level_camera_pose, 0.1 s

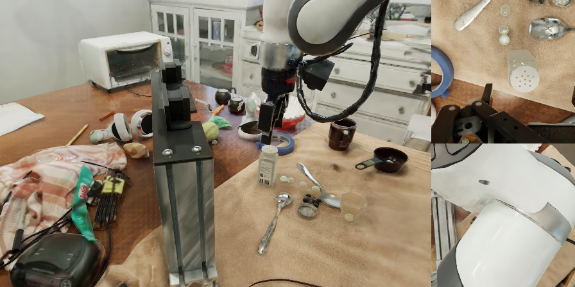R 133 331 589, 0 100 0, -45 0 -90, 89. Camera 474, 0 51 86, 100 0 0
R533583397500600500455500410089

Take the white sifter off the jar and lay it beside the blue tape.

R533586398500600500455500410056
